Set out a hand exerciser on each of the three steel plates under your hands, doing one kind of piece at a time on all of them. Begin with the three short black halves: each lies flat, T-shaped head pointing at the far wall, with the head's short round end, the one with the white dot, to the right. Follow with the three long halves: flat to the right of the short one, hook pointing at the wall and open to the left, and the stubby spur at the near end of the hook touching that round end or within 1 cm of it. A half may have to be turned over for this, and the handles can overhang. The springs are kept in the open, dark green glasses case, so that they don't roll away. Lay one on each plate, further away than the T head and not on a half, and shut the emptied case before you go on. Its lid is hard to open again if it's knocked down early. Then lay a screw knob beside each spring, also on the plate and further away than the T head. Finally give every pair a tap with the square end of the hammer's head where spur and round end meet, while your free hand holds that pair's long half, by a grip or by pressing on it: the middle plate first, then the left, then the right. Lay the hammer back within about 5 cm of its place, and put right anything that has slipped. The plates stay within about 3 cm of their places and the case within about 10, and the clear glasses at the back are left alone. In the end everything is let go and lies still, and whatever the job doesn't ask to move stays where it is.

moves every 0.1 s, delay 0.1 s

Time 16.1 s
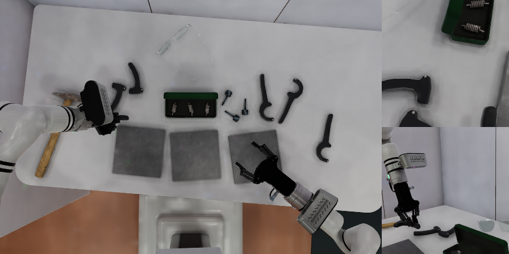C586 R532681249423513563564506577062e575638161 L445703271529595509515504401016e405615215

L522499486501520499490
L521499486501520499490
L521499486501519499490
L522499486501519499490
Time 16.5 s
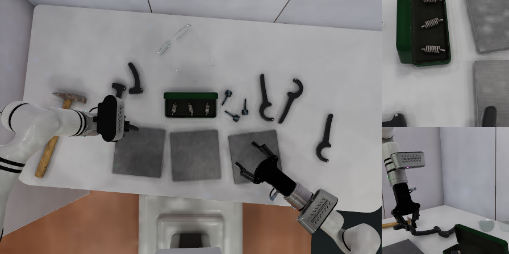C586 R532681249423513563564506577062e575638161 L453703265531595501486506401016e407616216

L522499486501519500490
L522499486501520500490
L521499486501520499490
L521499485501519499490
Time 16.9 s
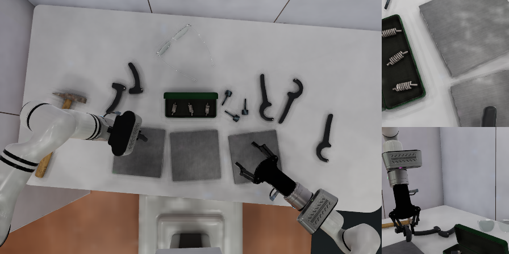C586 R532681249423513563564506577062e575638161 L460703259531595494459508409016e410616219

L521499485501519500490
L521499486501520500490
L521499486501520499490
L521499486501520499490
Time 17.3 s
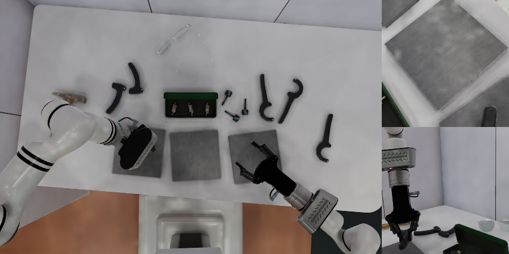C586 R532681249423513563564506577062e575638161 L467703254529595488438509422016e414616221

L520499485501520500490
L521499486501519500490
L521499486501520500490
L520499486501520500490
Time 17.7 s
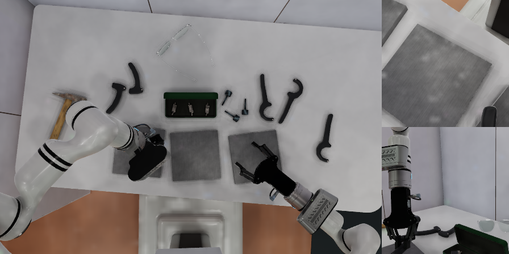C586 R532681249423513563564506577062e575638161 L476703247524595481417510445016e421615225

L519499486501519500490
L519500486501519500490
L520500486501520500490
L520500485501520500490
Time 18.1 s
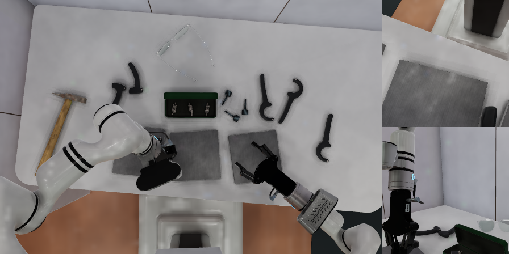C586 R532681249423513563564506577062e575638161 L483703241518596477405511471016e428615227

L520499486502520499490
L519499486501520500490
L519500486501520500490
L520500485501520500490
